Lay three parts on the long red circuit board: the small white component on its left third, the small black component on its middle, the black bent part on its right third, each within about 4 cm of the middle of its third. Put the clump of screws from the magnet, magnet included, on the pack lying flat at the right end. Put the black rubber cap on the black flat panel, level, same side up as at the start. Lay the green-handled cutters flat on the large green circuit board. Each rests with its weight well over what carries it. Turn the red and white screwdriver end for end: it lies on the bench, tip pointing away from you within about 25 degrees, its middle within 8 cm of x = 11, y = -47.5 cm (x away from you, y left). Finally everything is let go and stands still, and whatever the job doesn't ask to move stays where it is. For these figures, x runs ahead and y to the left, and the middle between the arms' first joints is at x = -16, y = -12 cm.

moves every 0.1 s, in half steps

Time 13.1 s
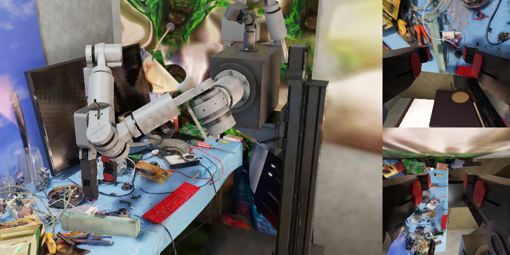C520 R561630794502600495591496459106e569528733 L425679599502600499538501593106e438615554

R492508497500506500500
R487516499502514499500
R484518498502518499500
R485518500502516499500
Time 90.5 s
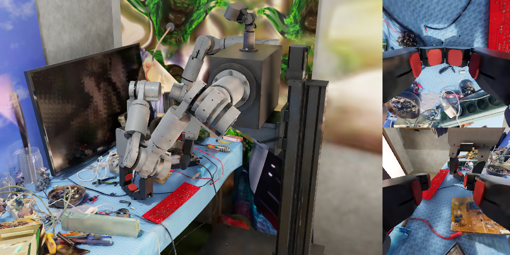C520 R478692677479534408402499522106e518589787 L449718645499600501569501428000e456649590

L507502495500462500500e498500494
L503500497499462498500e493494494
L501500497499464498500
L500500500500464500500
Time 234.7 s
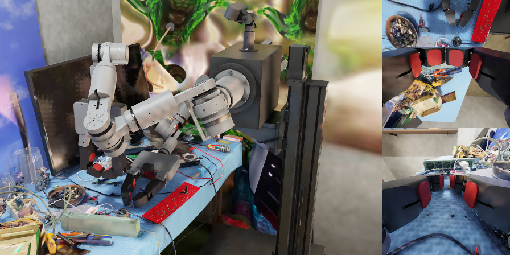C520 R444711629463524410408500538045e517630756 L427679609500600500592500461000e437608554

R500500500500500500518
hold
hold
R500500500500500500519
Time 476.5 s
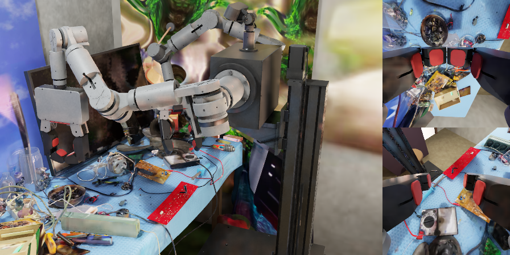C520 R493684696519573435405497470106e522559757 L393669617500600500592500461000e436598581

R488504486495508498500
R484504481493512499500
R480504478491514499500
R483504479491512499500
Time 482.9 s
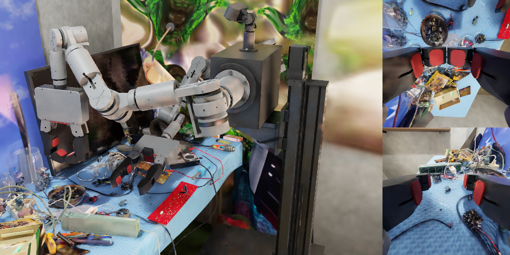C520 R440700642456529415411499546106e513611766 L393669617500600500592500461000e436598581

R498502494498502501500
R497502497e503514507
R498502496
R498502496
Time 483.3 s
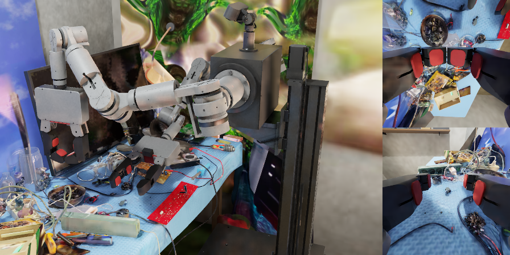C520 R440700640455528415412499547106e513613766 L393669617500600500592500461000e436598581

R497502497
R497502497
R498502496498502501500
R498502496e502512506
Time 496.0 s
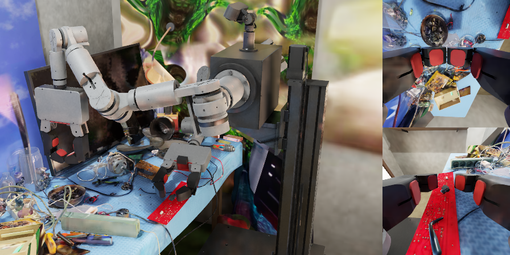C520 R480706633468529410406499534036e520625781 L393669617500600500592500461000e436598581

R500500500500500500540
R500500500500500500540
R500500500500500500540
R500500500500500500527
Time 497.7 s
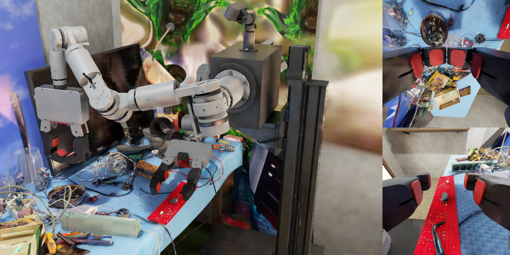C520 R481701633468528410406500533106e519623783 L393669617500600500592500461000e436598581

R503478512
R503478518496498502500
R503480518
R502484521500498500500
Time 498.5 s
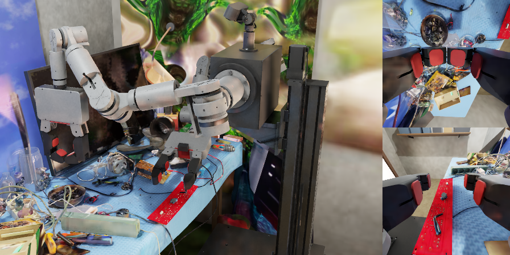C520 R482695640471527408405500530106e519615788 L393669617500600500592500461000e436598581

R503490523502498499500
R501494513e496478500
R502496514501498502500
R502498516
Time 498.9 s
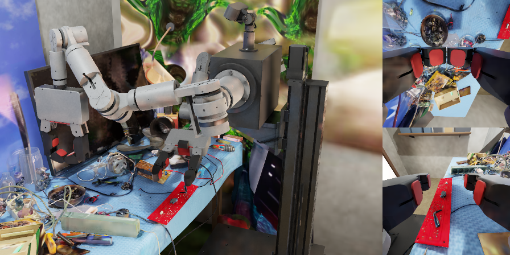C520 R483693645472527408404499529106e519610790 L393669617500600500592500461000e436598581

R502496516502498499500
R504496516
R503496514500498500500
R501498513
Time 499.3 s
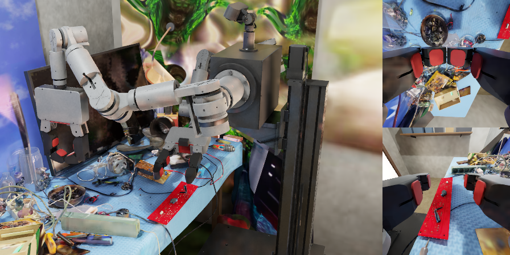C520 R484693647473528408404500528106e519607791 L393669617500600500592500461000e436598581

R502498510
R502498510502498499500
R502498510
R501498508
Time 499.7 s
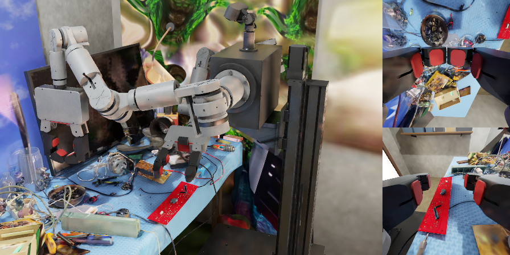C520 R483692649474529408404499527106e519605792 L393669617500600500592500461000e436598581

R502498506
R501498508
R500498506
R500498504500498500500
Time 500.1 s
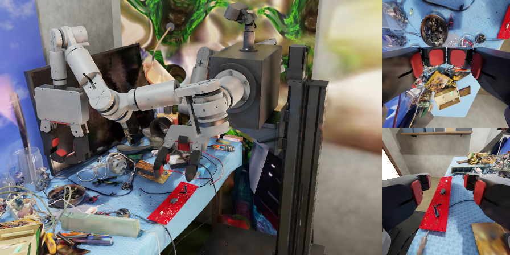C520 R484692651474529408404500527106e520604792 L393669617500600500592500461000e436598581

R500498506
R502500506
R502500504
R500498504
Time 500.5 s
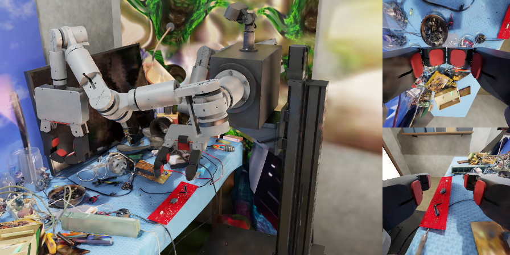C520 R484692652475529408403499526106e520604793 L393669617500600500592500461000e436598581

R500498504
R502498504
R502500506
R500500506
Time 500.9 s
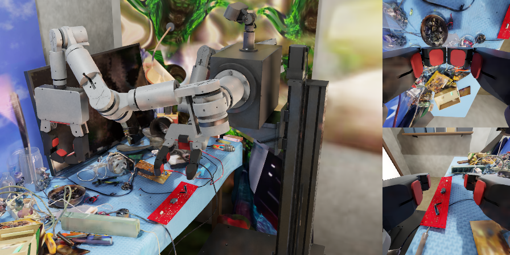C520 R484691653475529408403499526106e520603793 L393669617500600500592500461000e436598581

R500500506500498500500e498490494
Re498490494
hold
hold
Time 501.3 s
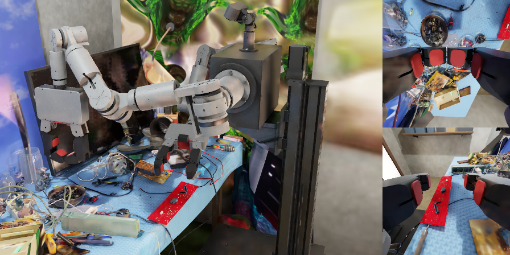C520 R484691654475529407403500526106e520602793 L393669617500600500592500461000e436598581

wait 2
R502498510503498501500 L512506502500498500500
R505498522504494500500 L522510506500496500500
R502498527504494500500 L524514505500494500500
R502498527506494500500 L524514505
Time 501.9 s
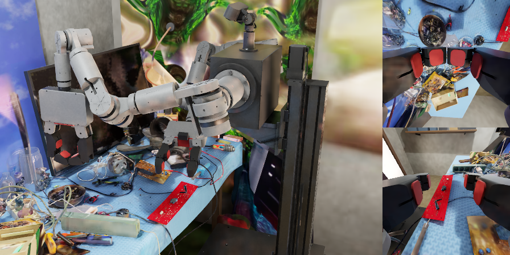C520 R485691658479532407402499522106e520597792 L397671617500600500593500464000e436603581

R504500526506494500500 L526514507500494500500
R502500525504494500500 L526516507500494500500
R504500526504494498500 L526516505500494500500
R504498520 L519512503e498508486
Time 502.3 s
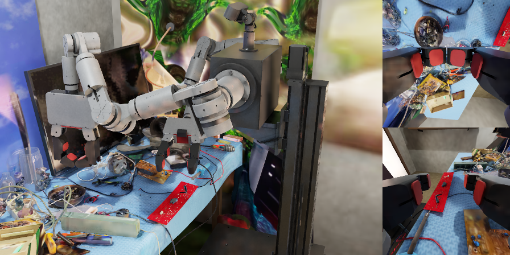C520 R485691663483535408402499518106e520592792 L402674619500600500595500468000e436609581

R504498520504496500500 L519512505499496498500e497504482
R504500524504494500500 L524512505500496500500
R502498525504494500500 L524514505500494500500
R504500524504494500500 L525516503
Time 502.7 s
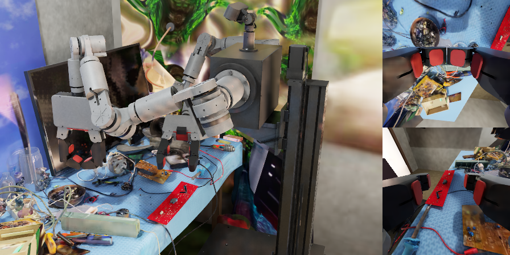C520 R486690668486537408401499514106e520587792 L406677620500600500596500471000e436611579

R504498526504494500500 L526516505500496500500e500510485
R504500526506494500500e498476486 L525514507500494500500e498506479
R504498524506494498500e498478486 L526514507499494498500
R502498521504494498500 L519512505
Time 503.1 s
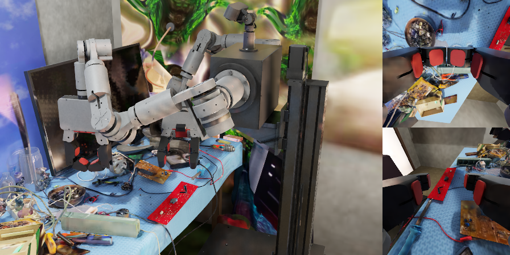C520 R487690673490541409401499511106e520583790 L411679621500600500597500475000e437613578

R502500521503494501500 L519512503500496500500
R504500524504494500500 L521516504500494500500e498504479
R504498526504494500500 L524518505500494500500e498500473
R504498526504494500500 L523516504500494500500
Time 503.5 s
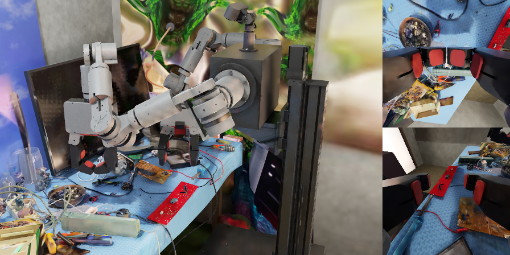C520 R487690677494543410400499506106e520581789 L416682622500600500598500478000e437615575

R504500526504494500500 L524516505500496500500
R504500526504494498500 L523516504500496500500
R504498524506494498500 L521516504500494500500e499502481
R504500520504496500500 L517514504e497492477
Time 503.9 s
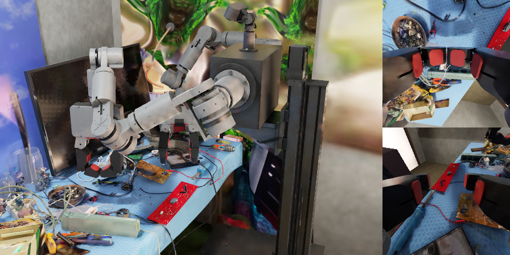C520 R488690683498546411400499502106e520579788 L421686623500600500598500482000e437618574

R502500510 L519514503500496500500
Re496498491 L519516505500494500500
Re496498491 L521520504500494500500
L521520504500494500500e500502483
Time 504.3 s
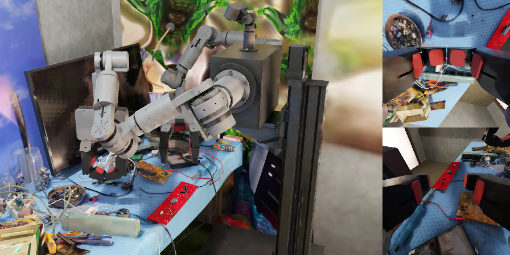C520 R489690685499547412400499501106e520578787 L424689624500600500599500486000e437619572

L523520504500494500500e499498481
L524518505502494499500
L519516505
L517516504500496500500
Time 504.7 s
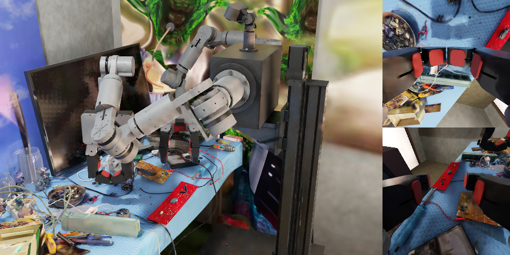C520 R489690685499547412400499501106e520578787 L430693625500600500599500490000e438621570

L514514503
L514512503500496500500e498494490
L514512503e498492490
L512510504500496500500
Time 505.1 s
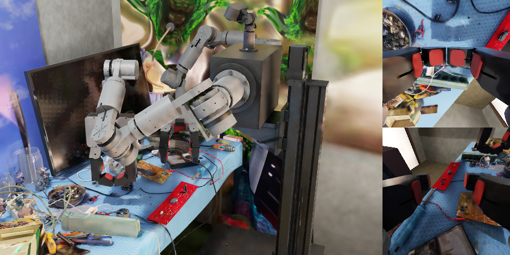C520 R489690685499547412400499501106e520578787 L432696626500600500600500493000e438621569

L512510502
L510510503500496500500
L510508503
L510506503
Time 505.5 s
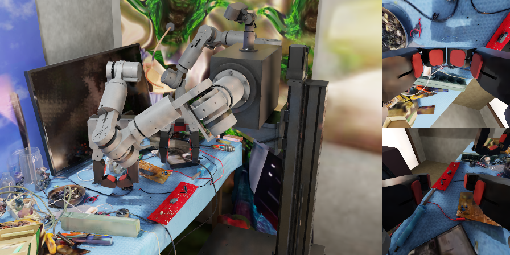C520 R489690685499547412400499501106e520578787 L434697626500600500600500495000e438623569

L507506501
L507506501500498500500
L505506502
L505506502
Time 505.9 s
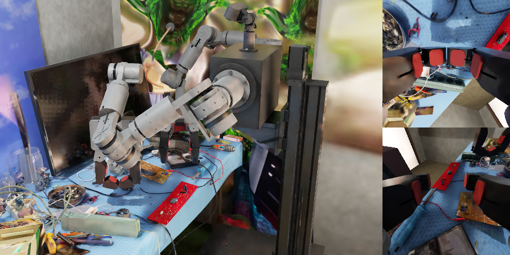C520 R489690685499547412400499501106e520578787 L436699626500600500600500496000e438624569

L505504502500498500500
L504504500
L503504501
L504504500
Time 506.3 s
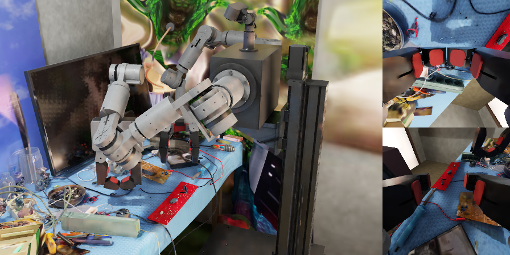C520 R489690685499547412400499501106e520578787 L437700626500600500600500497000e439624569

L504502500
L503502501500498500500
L503504501
L503504501
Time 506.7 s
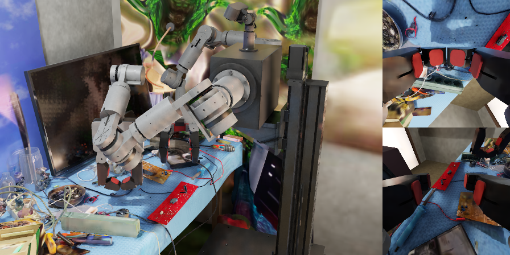C520 R489690685499547412400499501106e520578787 L437700626500600500600500497000e439625569

L504502500
L504502500
L503504501500498500500
L503504501
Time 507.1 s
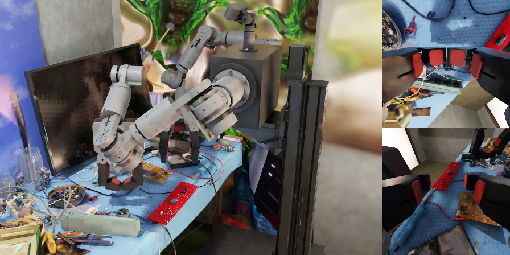C520 R489690685499547412400499501106e520578787 L438701627500600500600500498000e439626569

hold
hold
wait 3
L500506511
L500514522
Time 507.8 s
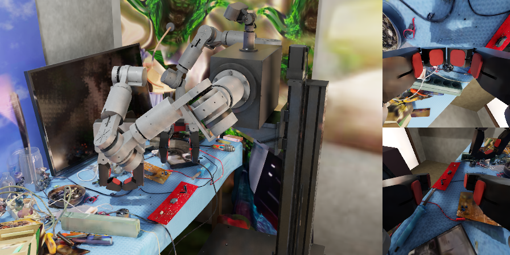C520 R489690685499547412400499501106e520578787 L438702628500600500600500498000e439626570

L499516524
L499516524
L498514522
L498514522
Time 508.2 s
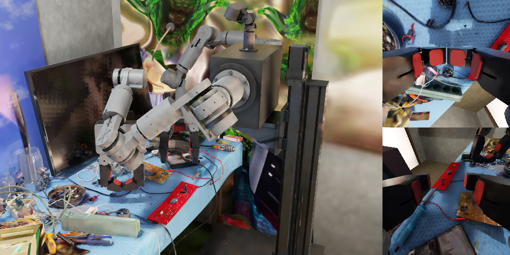C520 R489690685499547412400499501106e520578787 L438705633500600500600500499000e440627574

L498516522500498500500e511524528
L498518522e514528529
L500518522
L499514520
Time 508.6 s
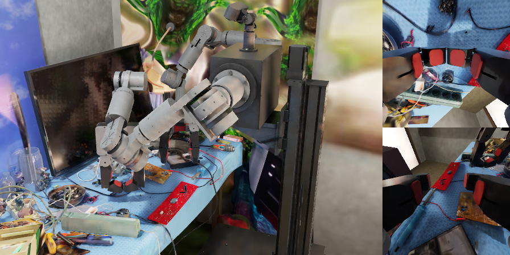C520 R489690685499547412400499501106e520578787 L438709638500600500600500500000e442631579

L499508513
L499510507
L500516504e513524512
L500518506e516528513
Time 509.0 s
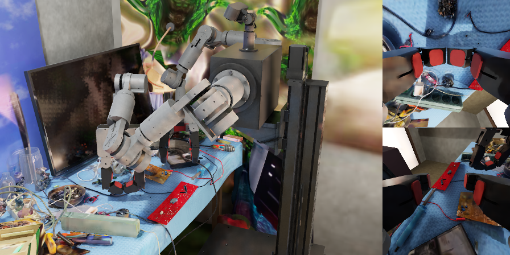C520 R489690685499547412400499501106e520578787 L438711640500600500600500499000e443633581

L500516506
L500514504
L499512503
L499510503
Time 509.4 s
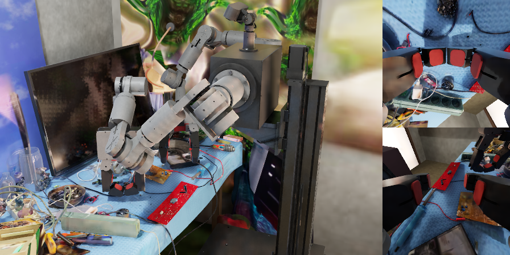C520 R489690685499547412400499501106e520578787 L438714640500600500600500500000e445636582

L500510500e512518508
L500510500e514520507
L500510500
L500508500
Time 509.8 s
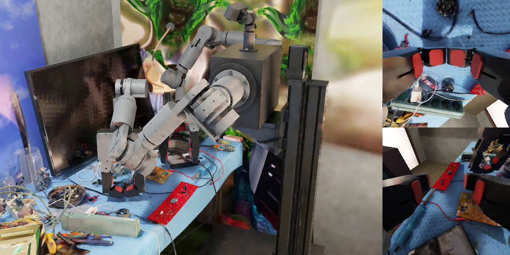C520 R489690685499547412400499501106e520578787 L438716641500600500600500500000e446639582

L500506500
L499504498
L499504498
L500506500e509512505
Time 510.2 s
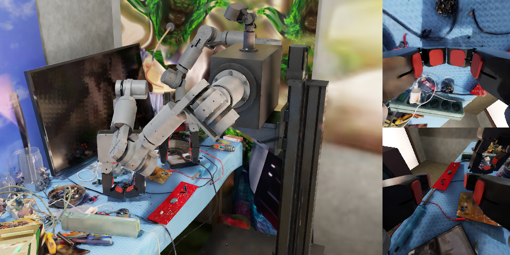C520 R489690685499547412400499501106e520578787 L438717641500600500600500500000e447639582

L500506500e509514507
L502506499
L500504500
L500504500
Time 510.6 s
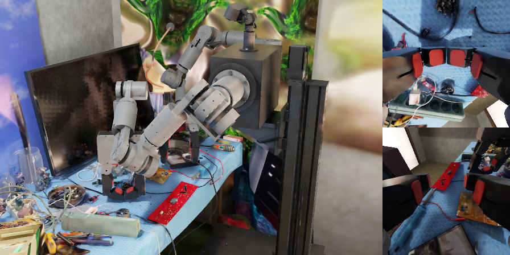C520 R489690685499547412400499501106e520578787 L438718641500600500600500500000e448641583

hold
L499504498
L499506498
L500504500
